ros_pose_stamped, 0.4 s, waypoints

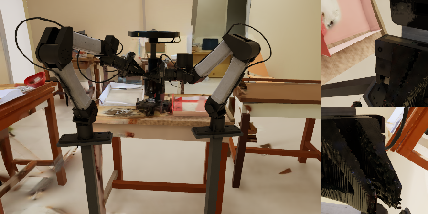R 180 16 225, 18 98 -1, 46 -9 -88, 1. L 199 34 232, 9 -90 -42, -46 -41 79, 16. Camera -873 83 413, 94 -12 -31, -13 -99 0
right_pose: {position: {x: 0.1795, y: 0.0165, z: 0.2254}, orientation: {x: -0.701, y: -0.109, z: -0.229, w: 0.666}}
right_gripper: {position: 0.0006}
left_pose: {position: {x: 0.1989, y: 0.0343, z: 0.2325}, orientation: {x: 0.824, y: -0.178, z: 0.164, w: 0.513}}
left_gripper: {position: 0.0159}

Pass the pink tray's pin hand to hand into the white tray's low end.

right_pose: {position: {x: 0.1835, y: 0.0160, z: 0.2153}, orientation: {x: -0.713, y: -0.097, z: -0.223, w: 0.658}}
right_gripper: {position: 0.0000}
left_pose: {position: {x: 0.1984, y: 0.0334, z: 0.2325}, orientation: {x: 0.824, y: -0.178, z: 0.163, w: 0.513}}
left_gripper: {position: 0.0113}
